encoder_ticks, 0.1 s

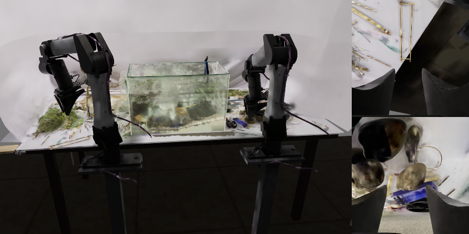R joints -1 96 63 -57 12 97, 287 -316 44, -1 -20 -98, -99 14 -2, 61. L joints 47 91 81 -87 10 106, 171 498 148, 5 -21 -98, -85 -52 7, 42. Camera -911 157 578, 91 -9 -40, -10 -100 0
2036,3137,2760,1397,2179,3153,61,2581,3078,2966,1056,2167,3253,42

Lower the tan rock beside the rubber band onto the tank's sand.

2033,3161,2737,1421,2177,3155,62,2581,3078,2966,1056,2167,3253,42
